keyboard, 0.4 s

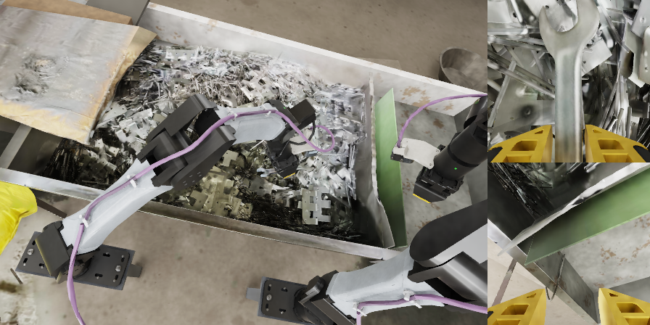R 487 488 194, 18 98 -13, 61 -1 80, 33. L 242 694 304, 41 89 -18, 27 -30 -91, 18. Camera 752, 15 90 41, 99 -17 0

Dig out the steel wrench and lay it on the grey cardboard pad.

L> a30 r64 w14 i9 q5 x18
